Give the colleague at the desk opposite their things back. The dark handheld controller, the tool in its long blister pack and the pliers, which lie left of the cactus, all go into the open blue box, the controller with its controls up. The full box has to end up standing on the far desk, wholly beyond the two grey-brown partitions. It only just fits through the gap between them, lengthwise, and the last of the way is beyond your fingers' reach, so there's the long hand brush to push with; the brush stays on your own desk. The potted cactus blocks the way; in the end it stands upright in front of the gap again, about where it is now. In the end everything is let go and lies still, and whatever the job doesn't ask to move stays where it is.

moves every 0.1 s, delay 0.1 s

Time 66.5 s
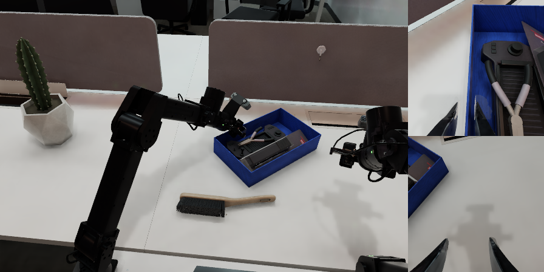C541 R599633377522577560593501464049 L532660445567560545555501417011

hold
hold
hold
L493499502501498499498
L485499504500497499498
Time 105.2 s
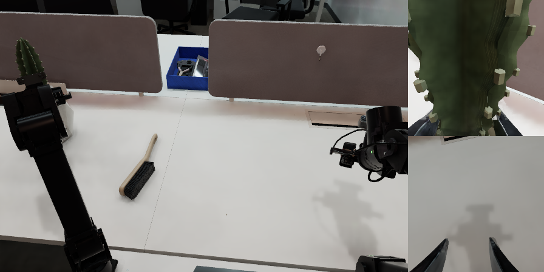C541 R599633377522577560593501464049 L363625452448502585585503552059

L497488498
L497476498
L499454498
L501431499503499502490
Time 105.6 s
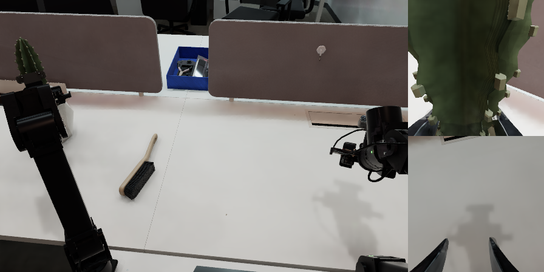C541 R599633377522577560593501464049 L362625452447508585585502553059

L514425505506503504490
L516431508512505507490
L524432512514508508490
L534443517513510507490
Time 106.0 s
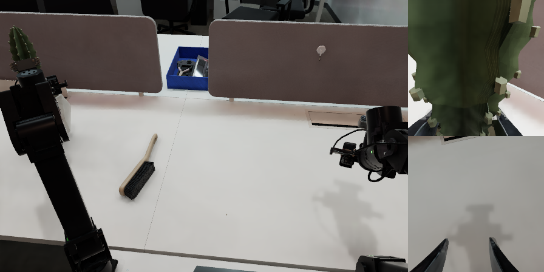C541 R599633377522577560593501464049 L363618452446516583584502555059

L542447520513512507490
L546447521514513507490
L545447520514513507490
L543447519515512507490
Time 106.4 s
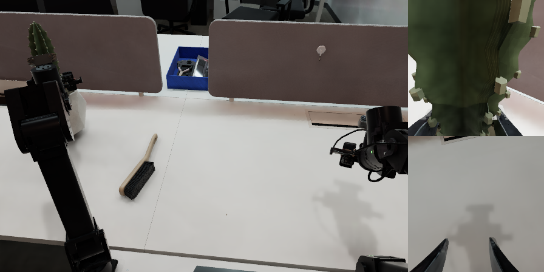C541 R599633377522577560593501464049 L376617458455518588589502545059

L542447518515511507490
L542447518515511506490
L542448518515511506490
L543450517515511506490
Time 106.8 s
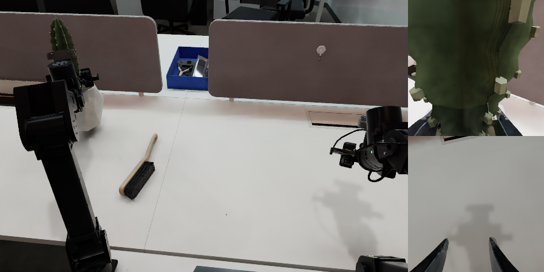C541 R599633377522577560593501464049 L390616464465517592594502535059

L543453517515511505490
L544454517514511505490
L544453516515511504490
L543452514515511504490
